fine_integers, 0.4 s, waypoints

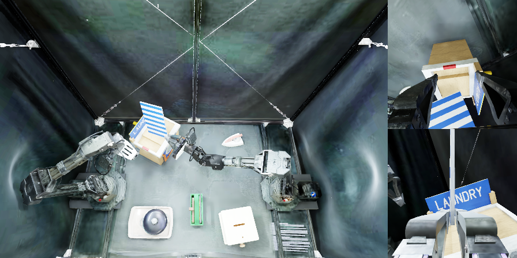R 214 134 255, 52 85 6, 82 -49 -31, 6. L 141 294 270, 16 -9 -98, 56 83 1, 67. Camera -219 12 1231, 44 -1 -90, 1 -100 1
21432,13386,25511,-15952,-5877,-14162,598,14118,29430,27042,8703,28330,-616,6681

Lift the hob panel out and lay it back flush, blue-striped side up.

19410,15265,25366,-16496,-864,-11037,0,14136,29444,27042,8687,28334,-615,6718
